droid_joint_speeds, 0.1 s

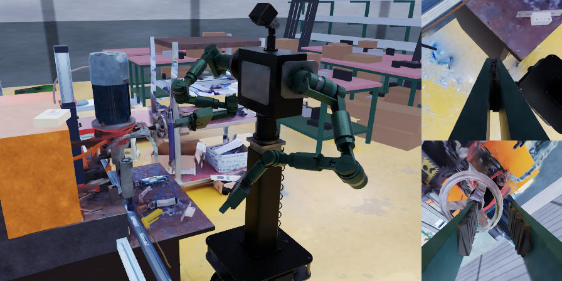R joints -32 103 -22 -103 -24 139 -37, 410 -125 373, 100 -1 -5, 4 75 66, 33. L joints 67 36 -27 -116 -24 49 -40, 405 334 146, 41 -39 -82, -68 -73 1, 0. Torso joints 20. Base. Camera 1021 1460 904, -42 -84 -34, -90 45 0

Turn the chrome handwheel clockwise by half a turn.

[-0.03, -0.05, 0.02, 0.01, -0.45, 0.00, -0.63, 0.61, 0.00, 0.00, 0.00, 0.00, 0.00, 0.00, 0.00, 1.00, 0.000, 0.000, 0.000, 0.00]
